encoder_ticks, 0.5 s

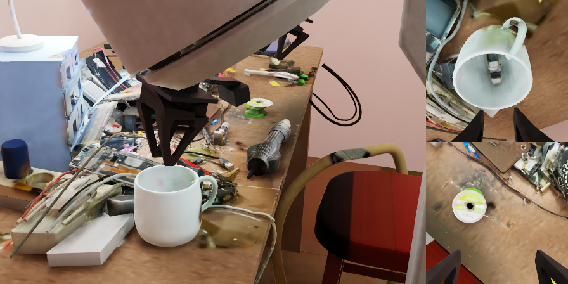R joints -53 -92 89 115 -56 -30 16, 408 -404 122, 31 31 -90, 70 -71 0, 69. L joints 53 57 -85 -123 -40 29 85, 409 183 127, 14 16 -98, -77 64 0, 28. Camera 124 810 439, 30 -87 -40, -94 -33 0
1447,1005,3059,3361,1408,1709,2228,69,2656,2691,1084,654,1595,2383,3014,28

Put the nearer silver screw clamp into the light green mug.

1447,1005,3059,3361,1408,1709,2228,71,2694,2745,1124,649,1786,2364,2979,28
